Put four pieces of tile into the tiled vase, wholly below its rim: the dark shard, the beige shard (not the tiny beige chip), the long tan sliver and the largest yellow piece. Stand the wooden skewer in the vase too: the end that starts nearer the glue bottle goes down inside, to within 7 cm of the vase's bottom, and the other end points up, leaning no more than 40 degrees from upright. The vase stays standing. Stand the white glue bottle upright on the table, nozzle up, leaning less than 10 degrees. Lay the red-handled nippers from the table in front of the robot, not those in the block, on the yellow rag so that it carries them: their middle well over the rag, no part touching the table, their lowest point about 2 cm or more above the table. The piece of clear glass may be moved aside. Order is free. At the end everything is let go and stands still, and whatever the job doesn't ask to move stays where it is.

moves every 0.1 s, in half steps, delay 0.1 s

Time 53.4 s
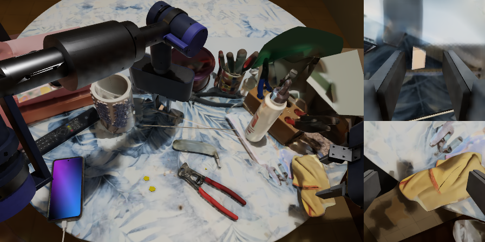C558 R586622290487599506538499593073e621602227 L500655353503600504595499468030e450556280

L500504500
L500500500
L500500500
hold
L500500500
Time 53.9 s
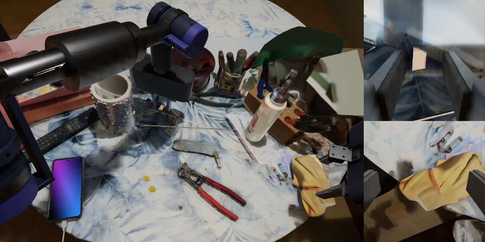C558 R586622290487599506538499593073e621602227 L500655353502600504595499468030e451556280

L500498498
hold
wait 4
L500502500
L500502500500500500495
L500500500500500500495
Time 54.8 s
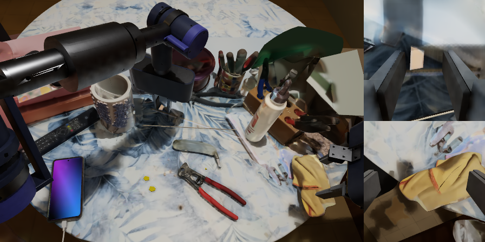C558 R586622290487599506538499593073e621602227 L500655353502600505595499468028e450556280

L500500500500500500494
L500500500500500500494
L500500500500500500494
L500500500500500500494
L500500500500500500494
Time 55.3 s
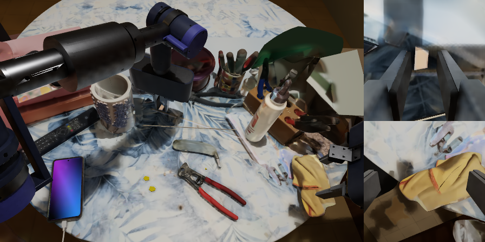C558 R586622290487599506538499593073e621602227 L499655353502600505595500468020e450556280

L500500500500500500494
L500500500500500500494
L500500500500500500495
L502500500500500500495
hold
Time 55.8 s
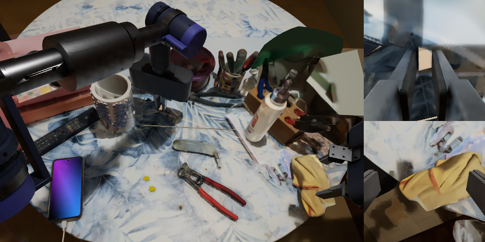C558 R586622290487599506538499593073e621602227 L499655354502600505595500468012e450556280

hold
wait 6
L500488500500500500495
L500476500500500500507
L494450502
L490428501
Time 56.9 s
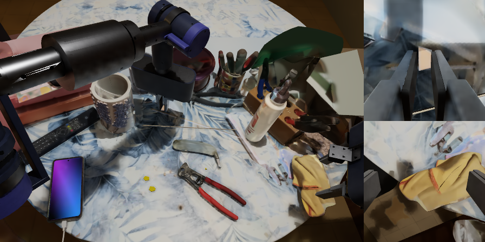C558 R586622290487599506538499593073e621602227 L500652352502600504595499468011e447555280

L482410503
L474396502
L472394502498500500500
L474394502e471472514
L464406495e463482507
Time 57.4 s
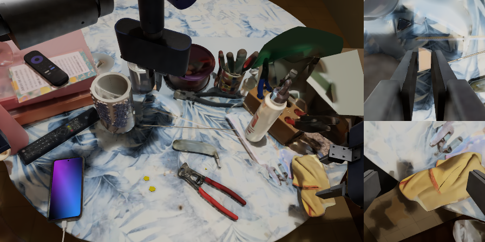C558 R586622290487599506538499593073e621602227 L494624352502600502595499468011e433548285

L457422487498500502500
L438446477
L428464469498500502500
L424486464
L426502464496500502500
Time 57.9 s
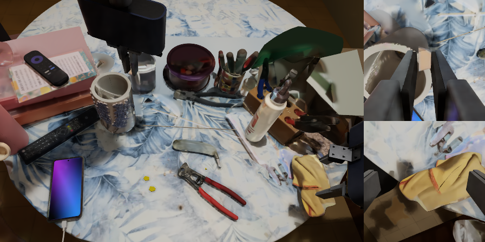C558 R586622290487599506538499593073e621602227 L479610347500600502595500467011e420546285

L448506474
L469504486
L484502495e491512491
L496500498e502510496
hold
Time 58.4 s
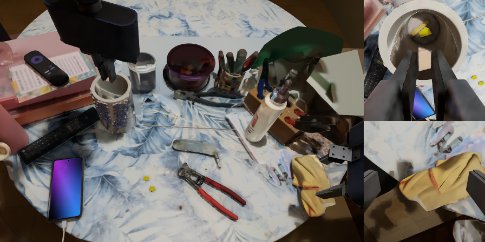C558 R586622290487599506538499593073e621602227 L469611341500600500595500468011e409549281

hold
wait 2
L500514500
L502530500
L502554500
L502574498
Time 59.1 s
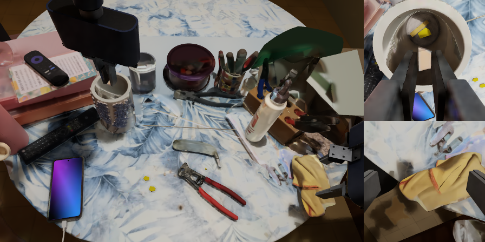C558 R586622290487599506538499593073e621602227 L470615341500600500595499468011e410551280

L500582498
L500582498
L500560498
L500540498e511524489
L500520498500500500514e509516493
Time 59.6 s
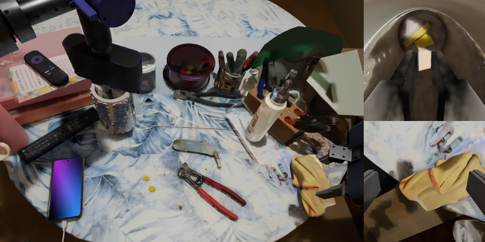C558 R586622290487599506538499593073e621602227 L470634341500600499595500468011e412558277

L500506498498500500510
hold
hold
hold
hold
